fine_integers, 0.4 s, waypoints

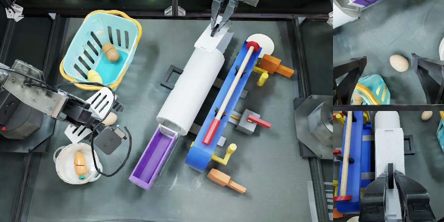R 215 -108 218, -66 33 -67, 46 89 -1, 9. L -30 174 136, 17 -28 -95, -68 66 -32, 69. Camera -280 9 855, 36 2 -93, 2 -100 -1
21531,-10771,21816,-5497,-22533,-2318,875,-3005,17443,13597,-11663,28149,-5014,6913

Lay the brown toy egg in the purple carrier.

21450,-10756,21798,-5481,-22547,-2324,0,-1248,18965,13057,-7629,29388,-2466,6980
